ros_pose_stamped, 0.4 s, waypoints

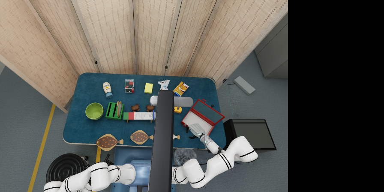R 271 -321 137, -24 53 -81, 95 28 -10, 28, tips -31 79 135, -35 122 134, -30 80 72, -46 84 67, -64 89 60. L 126 287 26, 100 0 2, 2 5 -100, 35, tips 34 75 135, 39 126 133, 32 81 71, 49 85 65, 65 90 57. Camera 4 31 1297, 45 -1 -89, 2 -100 2
right_pose: {position: {x: 0.2707, y: -0.3208, z: 0.1372}, orientation: {x: -0.583, y: -0.752, z: -0.143, w: 0.274}}
right_gripper: {position: 0.0281}
right_thumb: {thumb_x: -0.0306, thumb_y: 0.0795, thumb_z: 0.1350}
right_index: {index_x: -0.0351, index_y: 0.1222, index_z: 0.1339}
right_middle: {middle_x: -0.0295, middle_y: 0.0798, middle_z: 0.0722}
right_ring: {ring_x: -0.0464, ring_y: 0.0835, ring_z: 0.0666}
right_little: {little_x: -0.0637, little_y: 0.0888, little_z: 0.0600}
left_pose: {position: {x: 0.1264, y: 0.2866, z: 0.0263}, orientation: {x: -0.480, y: 0.509, z: -0.492, w: 0.518}}
left_gripper: {position: 0.0346}
left_thumb: {thumb_x: 0.0345, thumb_y: 0.0751, thumb_z: 0.1351}
left_index: {index_x: 0.0392, index_y: 0.1256, index_z: 0.1332}
left_middle: {middle_x: 0.0321, middle_y: 0.0806, middle_z: 0.0714}
left_ring: {ring_x: 0.0491, ring_y: 0.0852, ring_z: 0.0651}
left_little: {little_x: 0.0655, little_y: 0.0902, little_z: 0.0574}

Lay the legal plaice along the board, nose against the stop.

right_pose: {position: {x: 0.2705, y: -0.3207, z: 0.1370}, orientation: {x: -0.583, y: -0.752, z: -0.143, w: 0.273}}
right_gripper: {position: 0.0344}
right_thumb: {thumb_x: -0.0305, thumb_y: 0.0798, thumb_z: 0.1348}
right_index: {index_x: -0.0350, index_y: 0.1218, index_z: 0.1338}
left_pose: {position: {x: 0.1486, y: 0.2932, z: 0.0046}, orientation: {x: -0.515, y: 0.482, z: -0.483, w: 0.519}}
left_gripper: {position: 0.0319}
left_thumb: {thumb_x: 0.0346, thumb_y: 0.0743, thumb_z: 0.1354}
left_index: {index_x: 0.0393, index_y: 0.1264, index_z: 0.1334}
left_middle: {middle_x: 0.0320, middle_y: 0.0806, middle_z: 0.0714}
